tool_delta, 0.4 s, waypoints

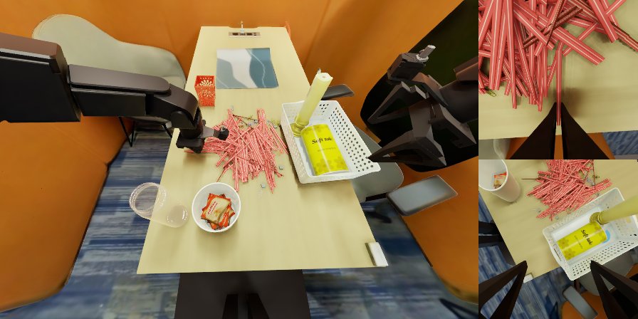R 265 223 185, -35 93 14, 40 1 92, 99. L -132 423 285, -2 100 -2, -5 -2 -100, 6. Base. Camera 444, 1 86 51, 100 -1 0

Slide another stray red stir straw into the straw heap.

R500500501500500500501 L519487496500500514499 B500500500
